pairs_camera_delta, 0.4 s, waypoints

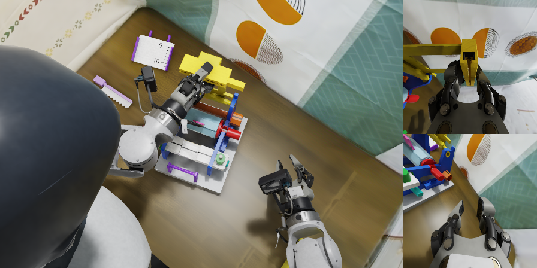R 213 67 989, -13 -83 54, 85 -37 -36, 31. L 13 -147 917, 59 -76 27, 1 -34 -94, 22. Camera 1105, 0 -33 -94

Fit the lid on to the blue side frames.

R: position x=+0 y=+0 z=+0 rotation rx=+0.0 ry=+0.0 rz=+0.1 grip=+1 | L: position x=+0 y=+3 z=+8 rotation rx=+0.0 ry=-0.1 rz=+0.1 grip=-22
